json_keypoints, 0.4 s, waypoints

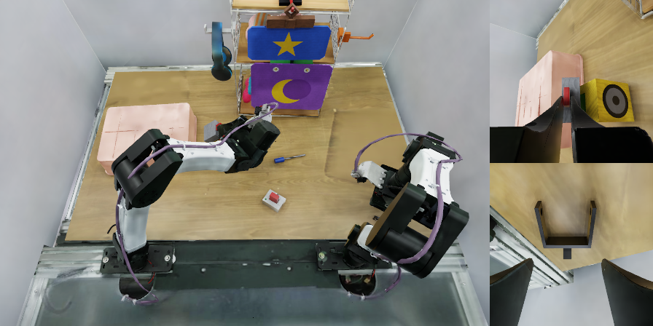R 129 -438 74, 0 0 -100, 90 -45 0, 82. L 376 62 124, 91 35 -24, 2 -59 -80, 7. Camera -167 -19 861, 49 2 -87, -1 -100 -2
{"right": {"points": [128.5, -438.3, 194.1, 83.2, -415.4, 74.1, 174.2, -460.6, 74.1]}, "left": {"points": [267.0, 20.2, 152.3, 376.0, 54.4, 113.3, 375.5, 70.3, 134.7]}}

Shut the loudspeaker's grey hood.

{"right": {"points": [128.4, -438.4, 194.0, 83.0, -415.6, 74.1, 174.0, -460.7, 74.0]}, "left": {"points": [267.5, -5.9, 113.4, 375.9, 41.3, 90.9, 375.8, 46.5, 110.2]}}
